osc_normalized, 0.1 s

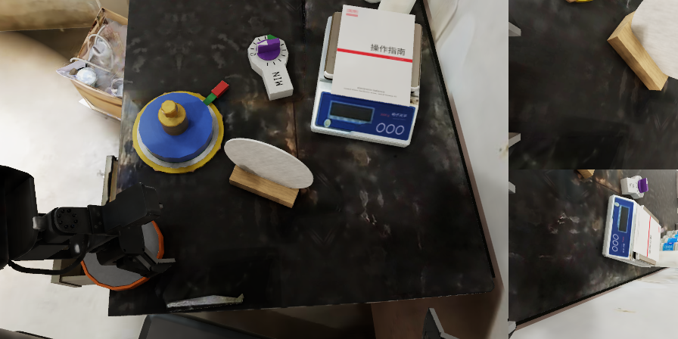R 251 -329 131, 78 20 -59, 25 -97 0, 107. L 255 130 31, 29 -49 -83, -86 -52 1, 90. Camera 155 -53 719, 35 9 -93, 25 -97 0

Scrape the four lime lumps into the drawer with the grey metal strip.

[0.000, 0.000, 0.000, 0.000, 0.000, 0.000, -1.00, -0.009, -0.016, 0.040, 0.002, 0.011, -0.002, -0.60]
